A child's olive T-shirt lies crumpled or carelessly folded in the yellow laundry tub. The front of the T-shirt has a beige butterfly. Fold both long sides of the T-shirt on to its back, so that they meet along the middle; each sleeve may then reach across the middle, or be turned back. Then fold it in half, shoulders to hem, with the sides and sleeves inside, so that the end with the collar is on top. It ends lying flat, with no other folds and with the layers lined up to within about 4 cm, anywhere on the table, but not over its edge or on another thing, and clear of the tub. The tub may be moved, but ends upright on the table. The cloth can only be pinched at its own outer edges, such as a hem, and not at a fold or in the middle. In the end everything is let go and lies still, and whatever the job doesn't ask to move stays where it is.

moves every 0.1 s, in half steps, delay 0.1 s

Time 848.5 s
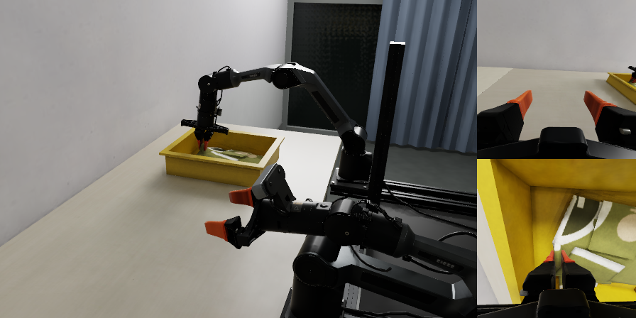C524 R469636586489599502597511478012 L491601421409516539538493592100

hold
hold
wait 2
R497512503500500500490
R496524501500500497490
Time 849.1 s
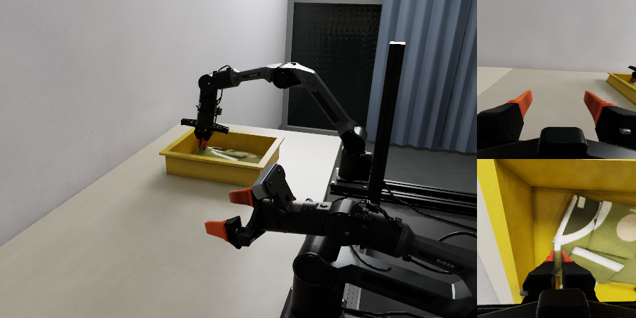C524 R469636586489599502597511478012 L491601421409516539538493592100

R496542501499500496490
R496556501498500494490
R499554501498500494509
R499542501
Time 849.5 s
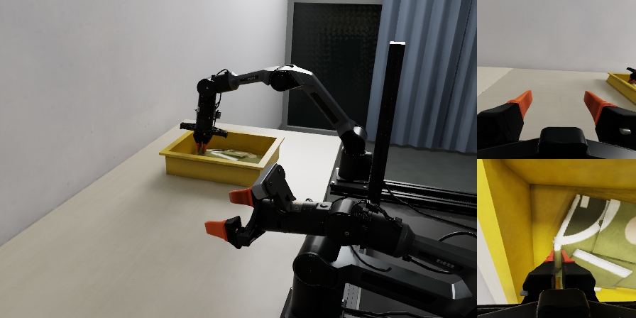C524 R468641586490600502597510478012 L491601421409516539538493592100

R499526501499500496514
R500518500500500497510
R501514499
R504514499
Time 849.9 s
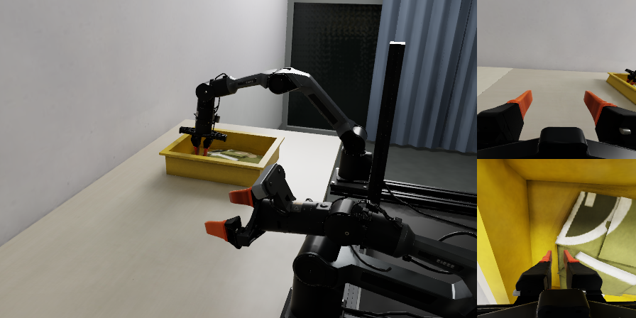C524 R467643587490600502597510478023 L491601421409516539538493592100

R504514499
R504514499
R504512499
R503508500
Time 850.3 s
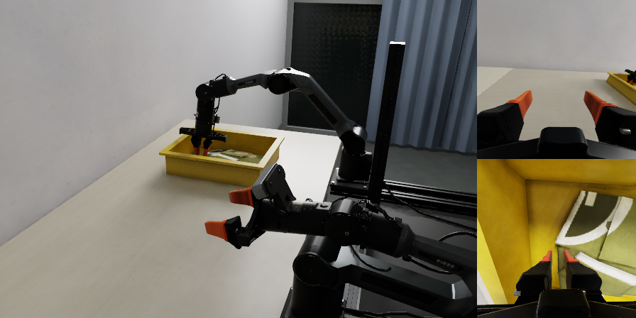C524 R467644587491600502597509478023 L491601421409516539538493592100

R503506500
hold
hold
hold
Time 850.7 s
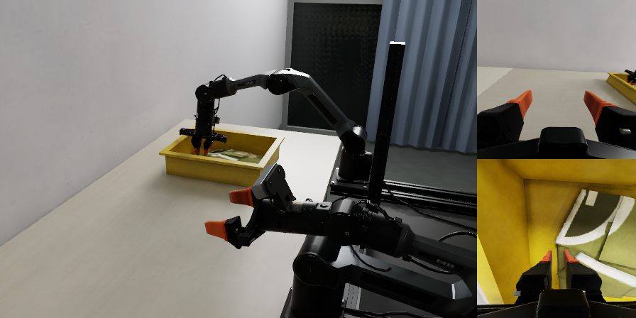C524 R468645587492600502597509478023 L491601421409516539538493592100

hold
hold
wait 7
R504498499
R509500498
